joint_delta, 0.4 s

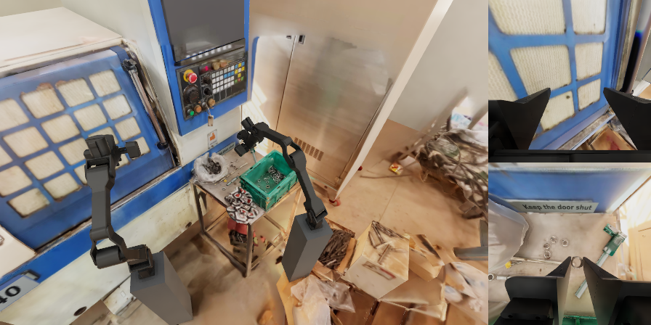R joints 21 131 119 -52 -4 -8, 510 -191 107, 39 22 -89, 50 -87 0, 15. L joints 0 67 85 -37 0 0, 357 398 414, 95 -1 -32, -1 -100 1, 86. Camera -464 99 1047, 67 -19 -72, -28 -96 0

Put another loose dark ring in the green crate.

R505292361395503500485
